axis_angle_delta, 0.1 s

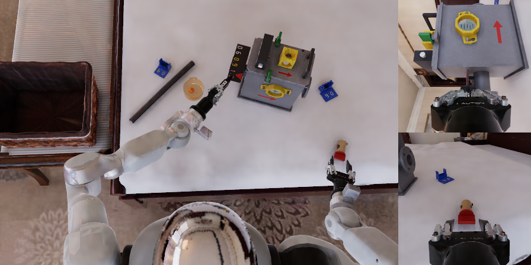R 352 -534 13, 81 -27 -52, -32 -95 0, 55. L 631 -120 130, 75 -66 0, 0 -1 -100, 4. Camera 51 11 1278, 31 -1 -95, 0 -100 1

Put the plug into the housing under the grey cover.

right position: 0.7 -0.1 -0.4; rotation: 0.51 -0.77 -0.39 0.2; gripper: 5.4
left position: 0.0 0.0 0.0; gripper: 0.0
